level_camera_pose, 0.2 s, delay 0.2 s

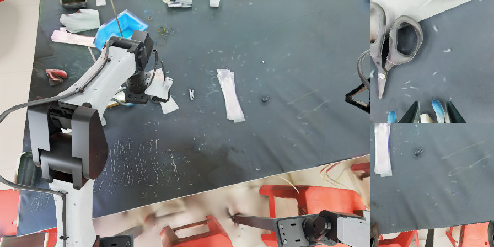R 416 343 220, -7 89 45, 100 3 10, 98. L -120 600 350, -4 100 9, -6 9 -99, 23. Camera 655, 5 92 40, 100 -5 0
R604586305493589545600503510098 L470650337496600509494509401023

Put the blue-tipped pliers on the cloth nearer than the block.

L462650337482598512513515402022
